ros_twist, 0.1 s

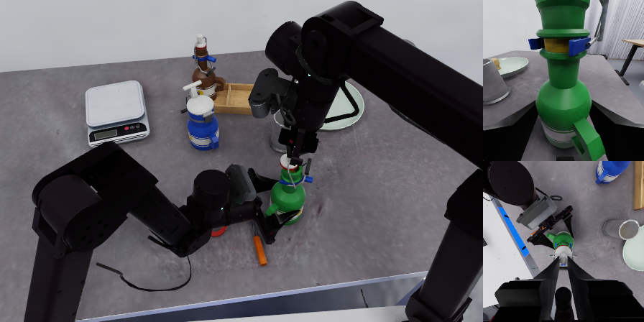R 280 -114 208, 3 14 -99, 93 -37 -2, 14. L 276 -116 56, 25 -94 -22, -97 -26 -1, 70. Camera -117 14 717, 60 -6 -80, -10 -100 0

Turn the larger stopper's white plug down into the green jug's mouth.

right_twist: {linear: {x: 0.000, y: 0.000, z: 0.000}, angular: {x: -0.03, y: 0.01, z: 0.01}}
right_gripper: {position: 0.007}
left_twist: {linear: {x: 0.000, y: 0.000, z: 0.000}, angular: {x: 0.00, y: 0.00, z: 0.00}}
left_gripper: {position: 0.029}
